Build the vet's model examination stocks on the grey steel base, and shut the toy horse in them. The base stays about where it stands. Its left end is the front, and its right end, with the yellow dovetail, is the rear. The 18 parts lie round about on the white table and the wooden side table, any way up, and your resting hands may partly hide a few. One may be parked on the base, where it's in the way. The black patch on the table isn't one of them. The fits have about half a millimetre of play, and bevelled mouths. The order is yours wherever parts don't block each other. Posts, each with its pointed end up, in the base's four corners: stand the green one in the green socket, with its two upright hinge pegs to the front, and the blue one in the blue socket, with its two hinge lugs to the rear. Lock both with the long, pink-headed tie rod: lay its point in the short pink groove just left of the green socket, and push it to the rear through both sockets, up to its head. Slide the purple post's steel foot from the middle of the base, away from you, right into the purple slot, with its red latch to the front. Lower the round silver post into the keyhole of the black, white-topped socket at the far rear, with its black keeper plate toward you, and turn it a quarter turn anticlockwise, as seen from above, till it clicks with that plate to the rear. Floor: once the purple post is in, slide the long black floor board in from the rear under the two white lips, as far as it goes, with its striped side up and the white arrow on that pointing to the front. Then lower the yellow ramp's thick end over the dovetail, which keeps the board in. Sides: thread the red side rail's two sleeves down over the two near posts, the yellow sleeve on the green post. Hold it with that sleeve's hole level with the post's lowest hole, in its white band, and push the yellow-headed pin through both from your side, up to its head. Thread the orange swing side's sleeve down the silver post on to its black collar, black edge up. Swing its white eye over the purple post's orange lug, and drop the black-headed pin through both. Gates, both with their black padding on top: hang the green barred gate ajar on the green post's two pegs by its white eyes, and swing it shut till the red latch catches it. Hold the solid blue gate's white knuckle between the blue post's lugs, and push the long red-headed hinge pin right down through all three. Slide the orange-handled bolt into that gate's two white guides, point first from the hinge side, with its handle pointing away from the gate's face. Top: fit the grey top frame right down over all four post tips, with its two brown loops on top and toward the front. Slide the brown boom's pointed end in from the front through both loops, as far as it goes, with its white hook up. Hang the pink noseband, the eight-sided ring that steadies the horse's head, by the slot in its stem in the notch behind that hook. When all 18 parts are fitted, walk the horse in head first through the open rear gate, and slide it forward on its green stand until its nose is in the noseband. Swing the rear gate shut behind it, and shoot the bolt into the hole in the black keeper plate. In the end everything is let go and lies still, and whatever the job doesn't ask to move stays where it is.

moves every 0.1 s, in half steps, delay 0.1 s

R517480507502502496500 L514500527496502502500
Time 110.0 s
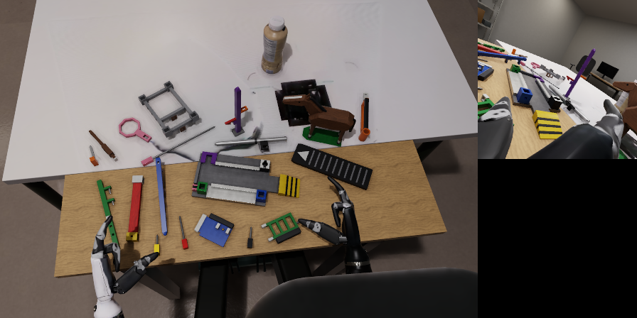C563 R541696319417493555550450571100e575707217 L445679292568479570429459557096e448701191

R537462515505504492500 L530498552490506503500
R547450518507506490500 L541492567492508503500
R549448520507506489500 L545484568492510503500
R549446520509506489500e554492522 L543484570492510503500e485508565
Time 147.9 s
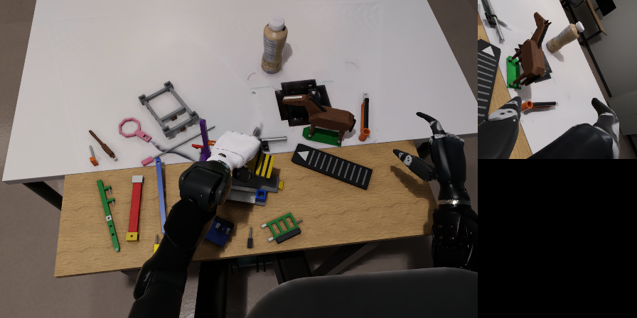C563 R587670347451542576530426560078e606696243 L502682335531595505526487596051e456684271

R471540516476498502500e446518528 L419492490490504505490
R467534515479498508500 L418492492491502507490
R467532513479498506500 L416492497492496505490
R469536510476498500500 L418494498490496503490
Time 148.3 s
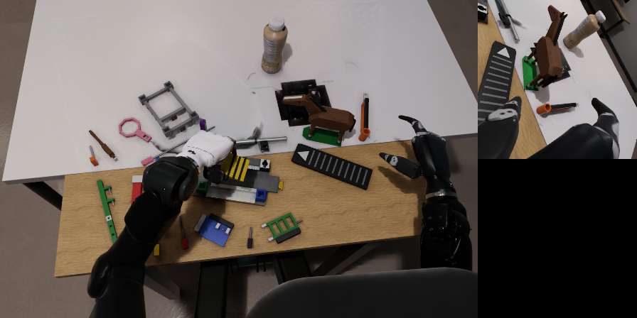C563 R582678349449553568531438572078e599698248 L489681333531595496528494596051e438678272

R471532508478496500500e456508527 L424494498492494503490
R467528505478496502500e442510530 L424510500494490504490
R468528503476496502500 L428528498496490502490
R466522501480496502500 L434536495496490502490
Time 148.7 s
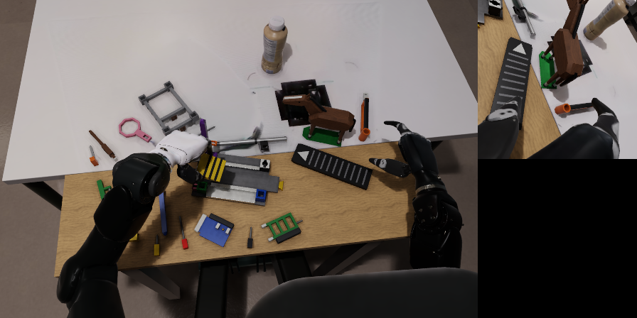C563 R577686349449566555527451583078e592699252 L476681332530595494524499597051e428675269

R474522502480500500500e444502528 L439546489496490504490e451502460
R474528500476500502500e438502529 L443552488498492506490e453502456
R468524501478498504500 L441552487497490508490
R470526502480500502500 L447556482497492508490
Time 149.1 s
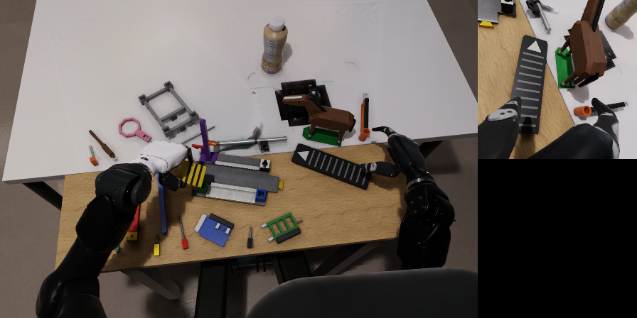C563 R573692349450575543528466590078e582699258 L464691331528596495517501598051e420677260

R476532502478504502500e444496526 L449560480499492508490
R474532500478504504500e440496523 L454558478499492508490
R464536501476504504500 L473538484498496506490
R466540501476506502500 L489516491
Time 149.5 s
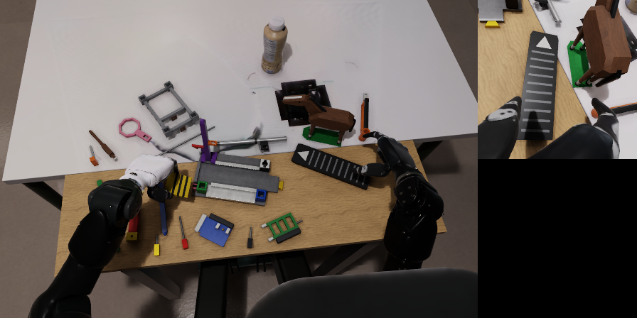C563 R570699348452581534531480593078e574698261 L458699328524597495513502599051e418679255

R472534502480504502500e446492520 L496502500
R472528502484502505500
R474522502488502503500
R480520500490502501500
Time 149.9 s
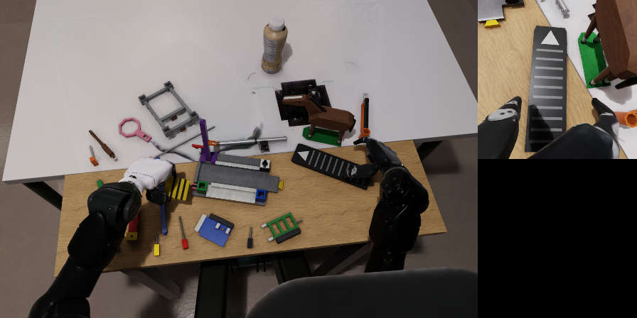C563 R567705348453584525535491593078e566697264 L458699328524597495513502599051e417680254

R484518499492502501500e449492508
R486518499492502499500e443490510
R474514500492500503500
R476512500492500503500
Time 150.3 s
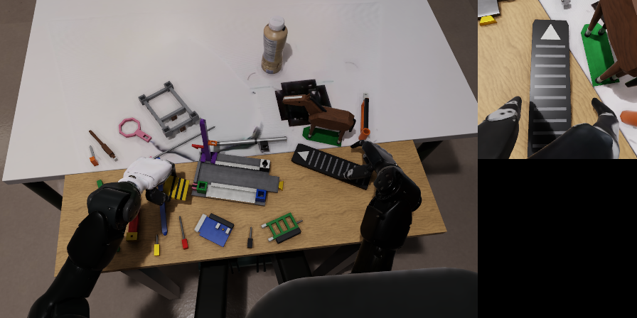C563 R565708348454586522536496593078e560696265 L457699328523597495513502599051e417680254

R488512499494500502500e461488507
R492510499496500502500e457488509
R484504501
R486500501
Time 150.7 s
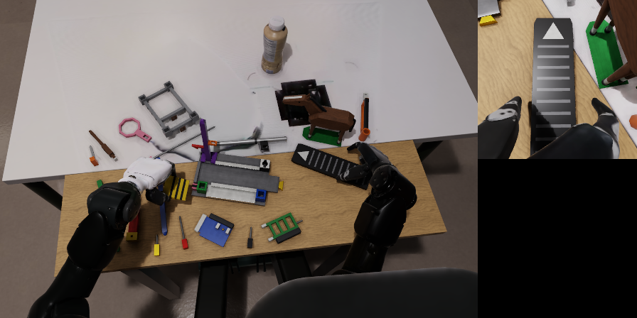C563 R564710348453586519537499593078e555694266 L457699328523597495513502599051e417680254

R496500500
hold
hold
R494506502
R490510501
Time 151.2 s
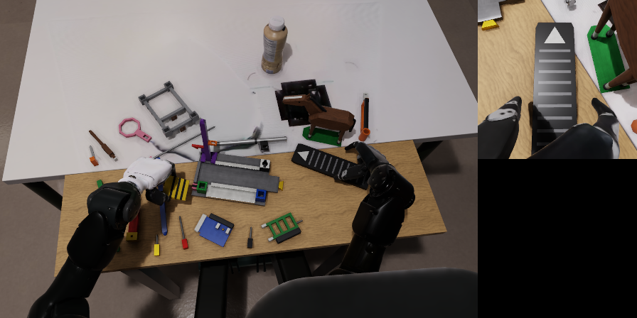C563 R563710348453586519537499593078e553694266 L457699328523597495513502599051e417680254

R488514501
R490514501e470492502
R490514501e468490501
R482510503
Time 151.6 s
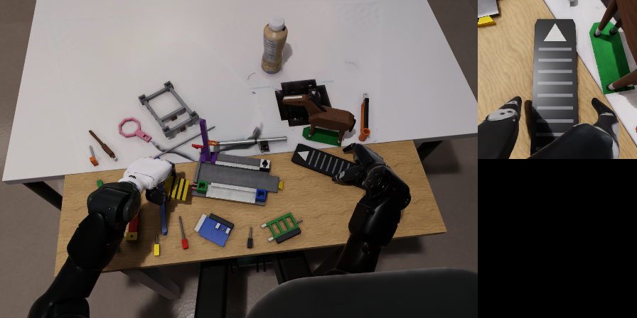C563 R562713348453586519537500593078e550694266 L457699328523597495513502599051e417680254

R484510505
R490512503
R490514501
R490514501
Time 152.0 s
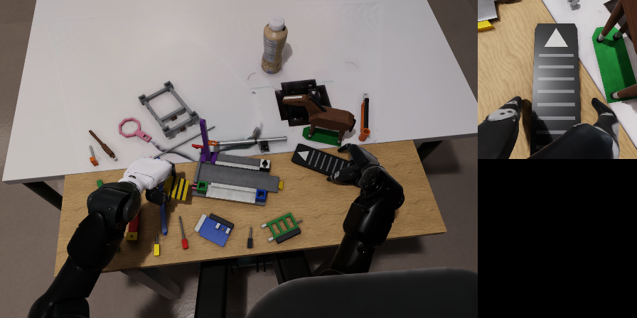C563 R560714349453586519536499593078e548693266 L457699328523597495513502599051e417680254

R494510500
R498504498e490496501
Re492496503
hold
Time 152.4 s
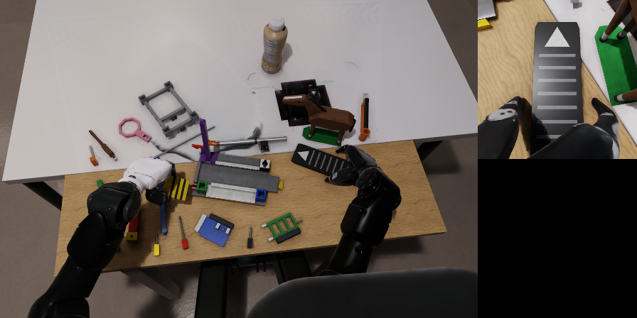C563 R559716349453586518537500593078e547693266 L457699328523597495513502599051e417680254

hold
hold
hold
R500502500
R500504500
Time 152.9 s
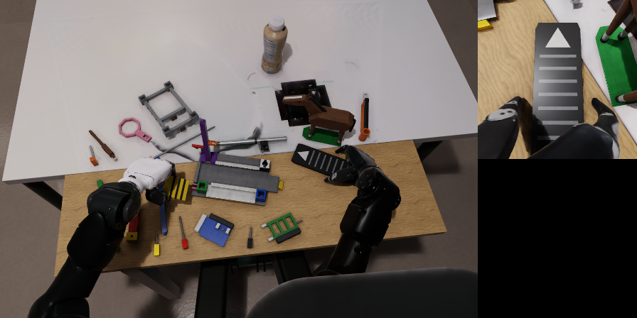C563 R559716349453586519537500593078e547693266 L457699328523597495513502599051e417680254

R498506500
R500508500
R500508498
R500508498
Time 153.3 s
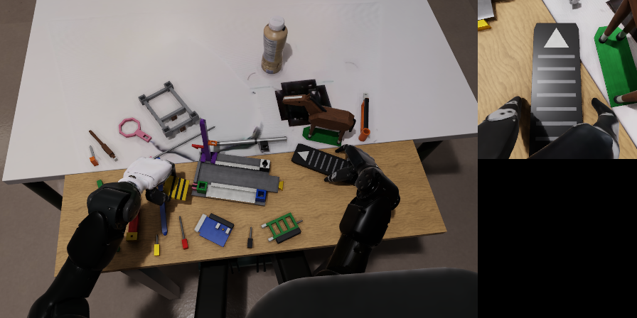C563 R559716349453586519537499593078e547693265 L457699328523597495513502599051e417680254

R500510498
R500510498
R498510498
R500500500
